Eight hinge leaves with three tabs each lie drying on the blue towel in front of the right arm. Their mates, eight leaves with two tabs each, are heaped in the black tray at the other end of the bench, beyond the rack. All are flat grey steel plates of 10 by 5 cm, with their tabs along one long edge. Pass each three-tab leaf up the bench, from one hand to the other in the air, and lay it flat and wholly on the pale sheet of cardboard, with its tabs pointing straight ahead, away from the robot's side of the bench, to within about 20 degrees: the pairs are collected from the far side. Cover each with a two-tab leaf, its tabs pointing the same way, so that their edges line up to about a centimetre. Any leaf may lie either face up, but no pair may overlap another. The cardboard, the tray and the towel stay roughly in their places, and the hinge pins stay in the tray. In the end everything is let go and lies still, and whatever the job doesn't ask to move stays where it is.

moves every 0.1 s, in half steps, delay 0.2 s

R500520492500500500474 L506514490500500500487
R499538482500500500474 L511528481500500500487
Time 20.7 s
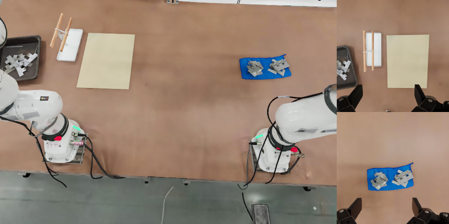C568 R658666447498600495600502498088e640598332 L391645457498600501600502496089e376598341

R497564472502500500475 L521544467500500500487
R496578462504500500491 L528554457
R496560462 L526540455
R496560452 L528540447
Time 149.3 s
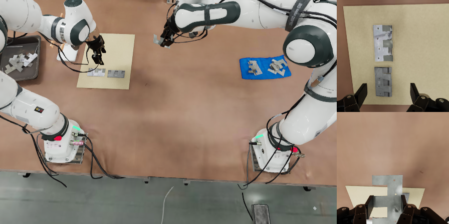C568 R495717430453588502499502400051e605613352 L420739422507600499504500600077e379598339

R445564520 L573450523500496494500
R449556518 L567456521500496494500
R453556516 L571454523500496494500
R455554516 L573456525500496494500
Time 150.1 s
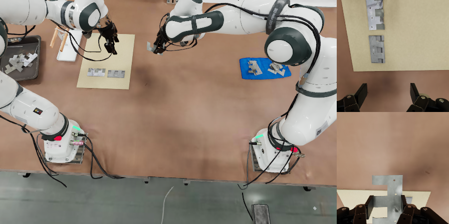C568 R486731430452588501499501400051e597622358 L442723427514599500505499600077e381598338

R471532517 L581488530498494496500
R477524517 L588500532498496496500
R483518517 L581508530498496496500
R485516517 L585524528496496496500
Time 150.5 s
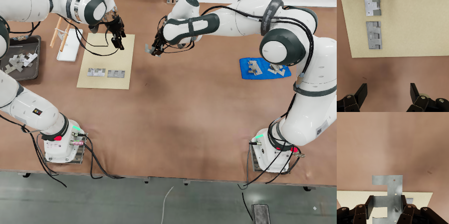C568 R484734430452588501499500400051e595625360 L451718429517599500505499600077e383599340

R487514515 L585538528496494496500
R488512511 L565538525498494498500
R490510510 L559548523498494498500
R490510508 L553552522500494498500
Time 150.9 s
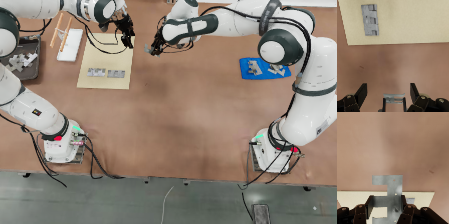C568 R483734431452588501498500400051e595626360 L462719431519598498506501600077e387600345

R490510508 L545548520502494498500
R490510508 L541548520502494498500
R492510508 L537544518502494500500
R492510508 L533538519502494500500
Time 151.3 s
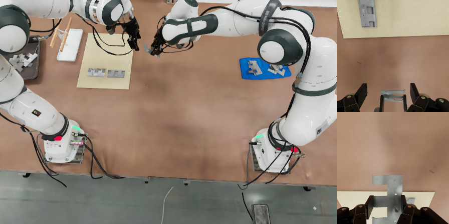C568 R483734431452588501498500400051e595626360 L468725431520598498506501600077e391602350

R492510506 L529534519502494500500
R492508506 L523528519504494500500
R494508504 L521528519504494500500
R494506504 L521528517504494500500
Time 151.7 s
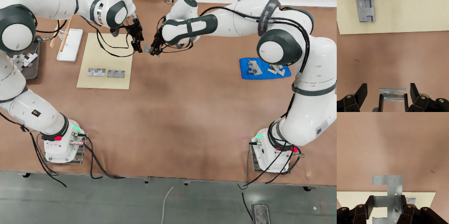C568 R483735432452588501498500400051e594626361 L471728431520598497506502600077e393604352

R496504502 L521530517502494500500
R496504502 L523532517502494500500
R498502502 L519528517502494500500
R498504502 L517524517504494500500
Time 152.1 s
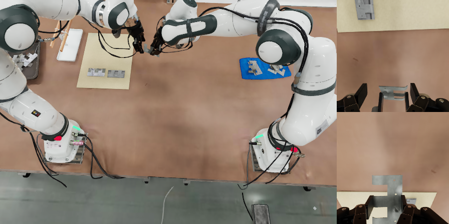C568 R482735432452588501498500400051e594627361 L472729431520598497506502600077e394605353

R498504502 L513520517504494500500
R498504502 L511518516504494500500
R498504502 L511518516502494502500
R498504502 L509518516502494502500
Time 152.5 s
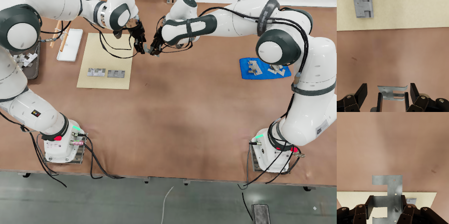C568 R482735432452588501498500400051e594627361 L473730431521598497506501600077e395605354

L509518516502494502500
L509518516502494502500
L507518516
L507518516
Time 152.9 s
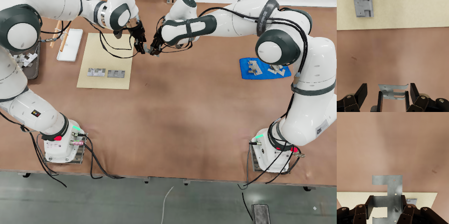C568 R482736433452588502497500400051e594627361 L474730431521598498505501600077e395605354

L507518516
R500498496 L507518516
L507518516
L507516514
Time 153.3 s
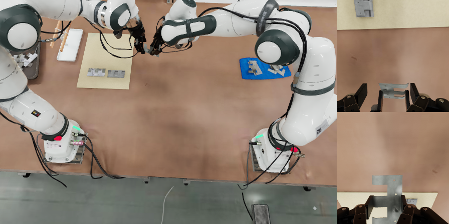C568 R482736433452588501498500400051e594628362 L474730431521598497504502600077e395605354

L503514512
L498508510
L496502508
L494498508
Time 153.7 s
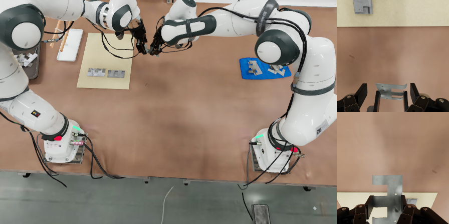C568 R482736433452588501498500400051e594628362 L475732432521598498503502600077e396606356

L494498506
L494498504
L492500504
L492500504
L492500504
L492500504
L492500504
L494500504
L494500502
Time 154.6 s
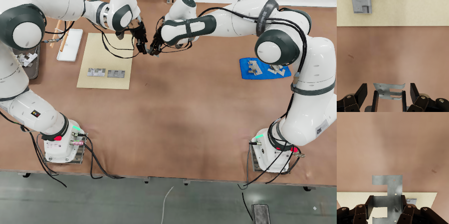C568 R482736432452588501498500400051e594628362 L475732433521598498502502600077e396607356

L496500502
L496500500
L496500500
L494500500
L494500500
L494500502
L494500500
L496500500
L496500500
L496500500502502502460
L496500500502502502460
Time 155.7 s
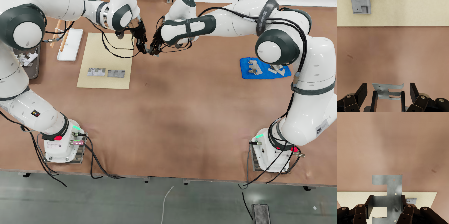C568 R482736432452588501498500400051e594628362 L475732433521598498502501600077e396607356

L494500500502502502460
L494500500502502502472
L494500502502502502481
L494500502502502502481
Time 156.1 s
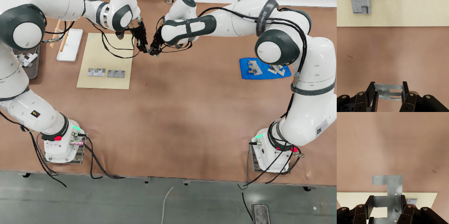C568 R482736433452588501498500400051e594628362 L475732433521598498503501600052e396607356

L494500502502502502481
L494500502
L494500502
L494500502
L494500502
L494500502
L494500502
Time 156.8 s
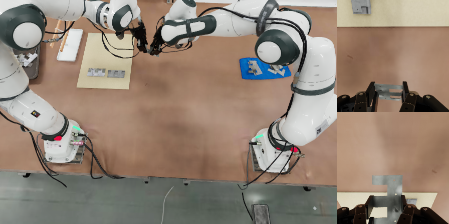C568 R482736433452588501498500400051e594628362 L475732433520598499503501600052e397607356

L494500502
L494500502
L494500502
L494500500
L494498500
L494500500
L494500500
L494498500
L494498500
L494500500
L496500500
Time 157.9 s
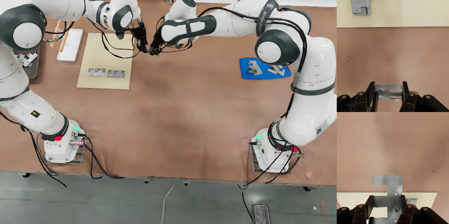C568 R482736433452588501497500400051e594628362 L475732433520598499503501600052e397607356

R502498498500500500514 L496498500
R502498498500500500511 L494498500
R502498498500500500511 L494500500
R502500500500500500505 L498498498
R504502506 L504498492
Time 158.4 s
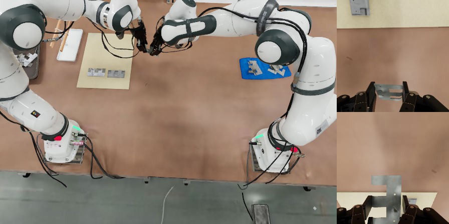C568 R481735432452588501498500400063e594627361 L474732434519598500504499600052e397607356

R504506508 L508498490
R502508510 L507498488
R502508510 L507498488
R500508510 L507498488
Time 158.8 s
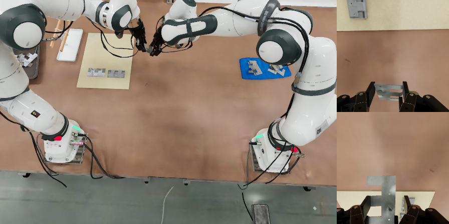C568 R482735431452588501498500400062e595626361 L473733435518598500504499600052e396606356

R500508510 L507498488
R500508510 L507498488
R520508509 L487498489498498496490
R540508508 L467498489498498494490
R568506507502498498500 L440498491497498488490
R588502504504494496500 L418496492497496480490
R568498503504496498500 L433490487497496482490
R572496499504494498500 L427490483497496480490
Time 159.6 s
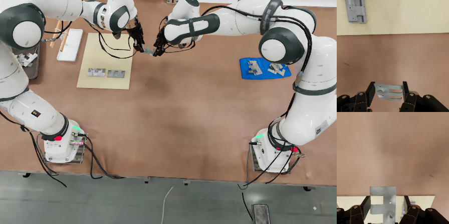C568 R489736432454589500498499400062e597624361 L468735436521598500504499600052e394606356

R574496495504494498500 L429490481497496476490
R568498495504494498500 L437492483499496476490
R578500497506494496500 L427496485499496476490
R584498498506492496500 L423498485499496474490
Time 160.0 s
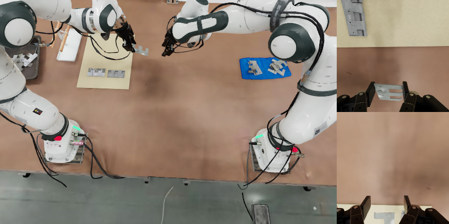C568 R501736432457590500501500400062e603619359 L456736436530595499504500600052e390604354

R576498499506492498500 L433496487499496476490
R582498500506492496500 L429500487499496476490
R586498502506492496500 L427502489499496474490
R574498501504494498500 L439500489499498476490
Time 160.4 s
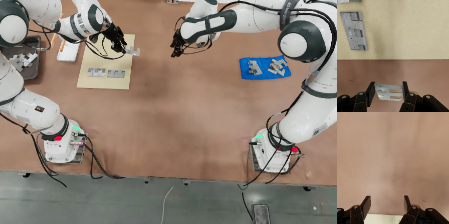C568 R515737431461592500505502400062e608614356 L442739436541591499503500600052e385603353

R580496502504494496500 L439508489499498474490
R584496502504492496500 L444514491499498472490
R576496503504492496500 L456516490497496474490
R580494502504492496500 L464530494497496474490
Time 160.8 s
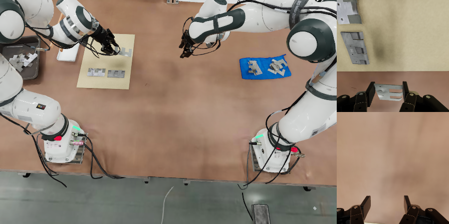C568 R525737430464593500508503400062e612611354 L432742436548588499503499600052e382603354

R584494502504492496500 L474544499497496474490
R576494503504494498500 L486548503497498476490
R580494504506492496500 L494556504497498482490
R584492504506492496500 L504556510497496486490
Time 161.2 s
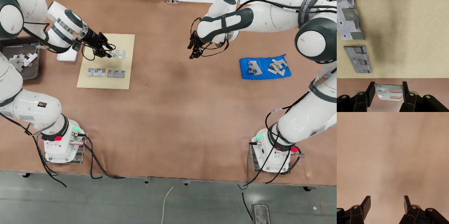C568 R539738429468595499512504401062e616608350 L423749434556583499503500600052e380605359

R574492505504492496500 L515546515499496488490
R580492504504492496500 L519542521500496490490
R584492504506492496500 L519540523502496492490
R576492507506492496500 L517534523502494492490
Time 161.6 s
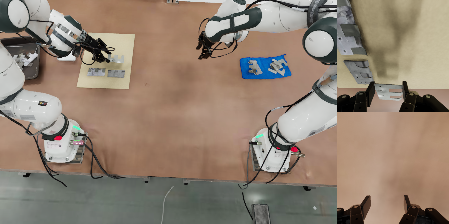C568 R552738428471596499516504401062e620605347 L422757432558581497504501600052e380608365

R582492506506492496500 L515532523502494494490
R582490506506490494500 L515528523502494494490
R570490509506490496500 L517522523502494494490
R566490509506492496500 L517518523502494494490
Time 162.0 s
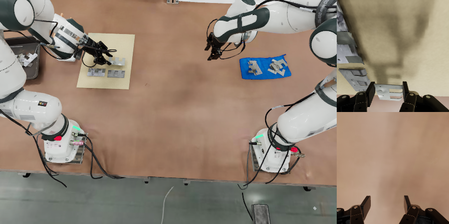C568 R562739428474596499518504402062e622603344 L422761433558581497504501600052e381610369

R559490511506492496500 L517514521502494494490
R553492512504492496500 L517510521504494494490
R543490512504492496500 L517508519504494494490
R537490514504494496500 L517506519504494494490
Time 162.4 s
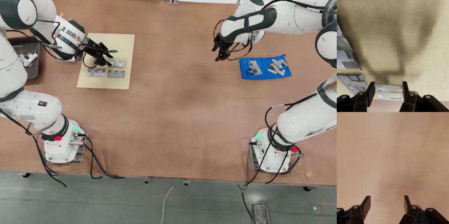C568 R572739427476597499521504402062e625602342 L422763433558581497504501600052e381612371

R531490515506494496500 L517504519502494494490
R527490515506494498500 L517504519502494494490
R527490515506494498500 L517504519502494494490
R527490517506494498500 L517504519502494494490
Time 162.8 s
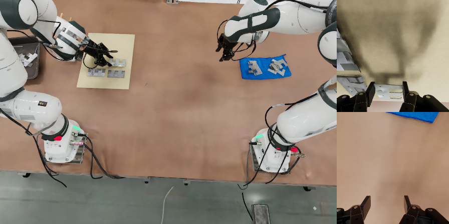C568 R576739426478597499522504403062e626601341 L422764433558581497504501600052e381612371

R527490519506494498500 L517504519502494494490
R523488519506494498500 L517504519502494494490
R517488519504494500500 L515504517502496494490
R511488518504496500500 L509504512
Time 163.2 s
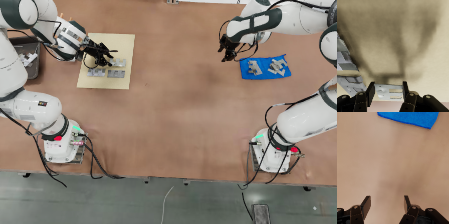C568 R579739426478598499523504403062e627601340 L423764434560580498502501600052e381613372

R507488518 L504502506
R505488518
R505488518 L502496502
R505488518 L502494502
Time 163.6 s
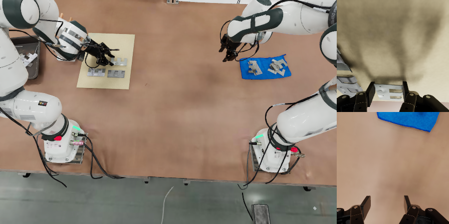C568 R580739426479598499523504403062e627601340 L424765435560580499502500600052e381614373

R505490518 L502496500
R501492514 L502496500
R496496510 L502496498
R494500508 L500496498
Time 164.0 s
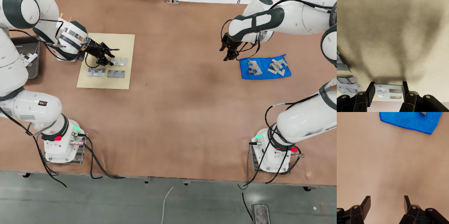C568 R581738427478598500524505403062e627601339 L424765436560580499502500600052e381614373

R494500506 L500496498
R494500506 L500496498
R494500506 L502496498
R494500506 L502496498
R494500506 L502496498
R494500506 L502496498
R494500506 L500496498
R494502506 L500496498
R496504504 L500496498
R498504502 L500496498
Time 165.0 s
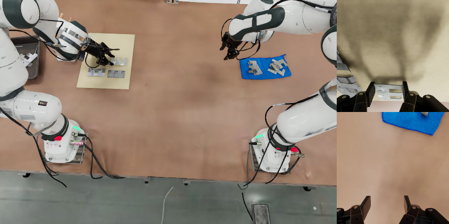C568 R581737428478598501525506403062e627601339 L424765436561580499502500600052e381614373

R498506502 L500496498
R498506502 L500496498
R498506502
R498506502
R500506502
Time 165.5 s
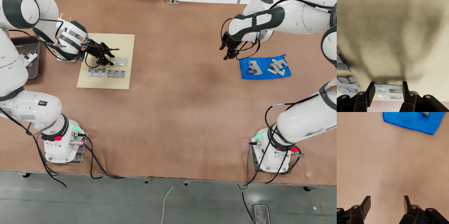C568 R581737428478598500525506403062e627601339 L424765435561579499502500600052e381614373

R500506502
R500506502
R498506502
R498506502
R498506502 L500498498500500500514
R498506502 L500498498500500500512
R498506502 L500498498500500500512
R498506502 L500498500500500500507
R498504502
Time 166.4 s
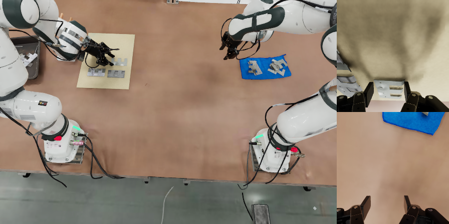C568 R580737428478598500525506403062e627601339 L424765435561579499502500600064e381614373

R498502504
hold
hold
hold
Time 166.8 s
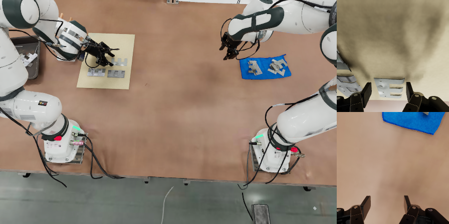C568 R580738428478598500525506403062e627601340 L424765435561579499502500600063e381614373

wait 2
R520502499500498498500 L498480498
R538502498502496496500 L498460498
R562504495502494494500 L492432496506508504500
R578504493502494494500 L482414491512518509500
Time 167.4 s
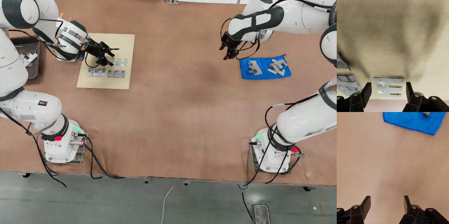C568 R582738429479598500526506403062e627601340 L425763436562579499502499600063e381612371

R568502489500496496500 L479428483509518512500
R573500485502494496500 L469426477511520514500
R579496480502492494500 L461428474511524514500
R579494478502492494500 L459432474511524514500
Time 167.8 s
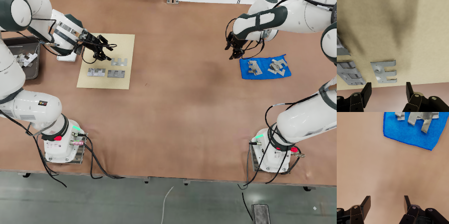C568 R592740430482598500529505404062e629601340 L422750438560580501511491599063e379606362

R587492476502492494500 L451428476513526515500
R591490476504492494500 L447424478515528515500
R587488474504494494500 L447430478515528515500
R589486472504494494500 L439432479515528515500
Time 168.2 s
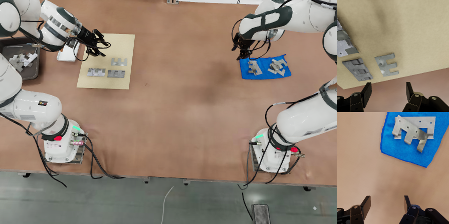C568 R603741430486599499532504405062e631601340 L417741437556583500523484596063e377602353

R591486472504492494500 L429436479515530515500
R583486472504492494500 L429444481515530515500
R585488472502492494500 L419452482515530515500
R585488474502492494500 L413458482515532517500
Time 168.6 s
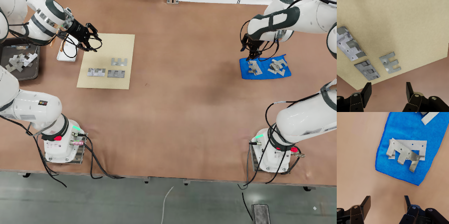C568 R616741430490599499536503407062e633600339 L409730436552586500536478591063e374599343

R579488474502492494500 L415466484515530515500
R579488474502492494500 L409472484515532515500
R577490475502492496500 L405476484515534517500
R569488473504494496500 L409482484513532517500
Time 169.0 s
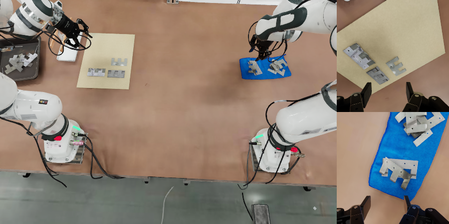C568 R628742429494600499539501408062e635600338 L398724434547588500550473582063e372597336

R565488475504494496500 L405486486513532515500
R561488475504494496500 L401488486513532515500
R553488478504494496500 L405492488513532515500
R551488478504494498500 L401494490513532517500
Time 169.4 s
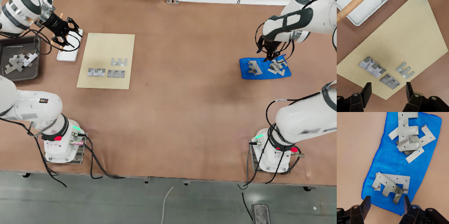C568 R640742428497600498542500409062e637600338 L383721433542591500565470570063e370597332

R549488478504494498500 L399496490513534517500
R543488480504494498500 L406496492511532518500
R539488480504494498500 L402496492509532518500
R533490481504496498500 L398496495509534518500
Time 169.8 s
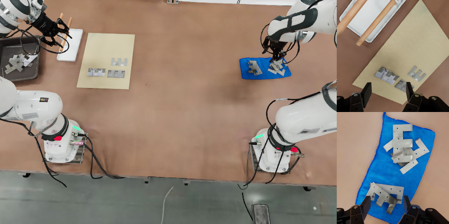C568 R646743428499600498544499410062e638600338 L371721431538593501575469558063e369597331

R529490481 L404496498509534518500
R519490483 L400498500509534518500
R509490484 L396500501509536518500
R503490484 L400502500507534518500
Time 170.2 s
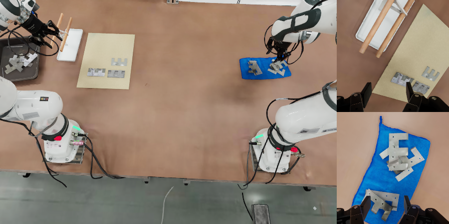C568 R651743427500600498545498411062e639600338 L359721429533594501585470544063e367597330

R501490484 L394508503507534518500
R499490484 L390512503505534518500
R499490484 L394516507505534518500
R499490486 L390522509503534520500
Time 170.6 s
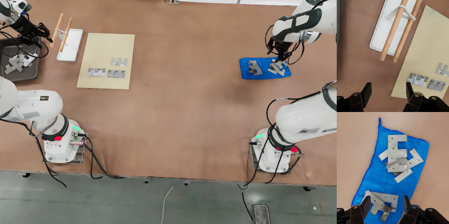C568 R652743427500600498545498411062e639600338 L346721428529596502592472528063e366597330

R500488490 L384530511503536522500
R500490490 L388532513501534522500
R500490492 L385536515501534522500
R498492494 L380538513501536522500
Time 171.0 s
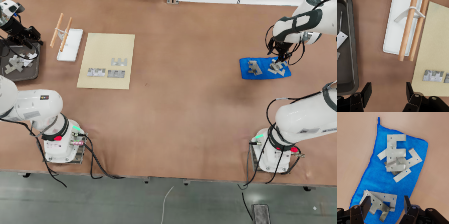C568 R652742426500600498545499411062e639599337 L332723426524597502597476509063e364597332

R498494496 L385538515501534522500
R498496496 L382540513501536522500
R498496496 L380542511499536522500
R498496496 L386540511499534522500
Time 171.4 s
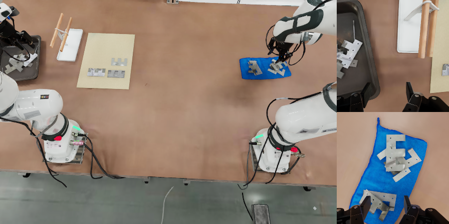C568 R652742426500600499545499411062e639599336 L320727425519598503598481492063e363598337

R498496496 L382544511497536522500
R498496496 L380546511497538524500
R498496496 L392544511497534522500
R498496498 L394544511497532522500
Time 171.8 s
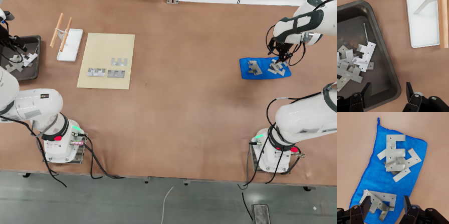C568 R652742426500600499545499411062e639599336 L309730425514599503597487478063e361600342

L398542511495532520500
L410536510495526518500
L416534512495524516500
L423530513497522516500
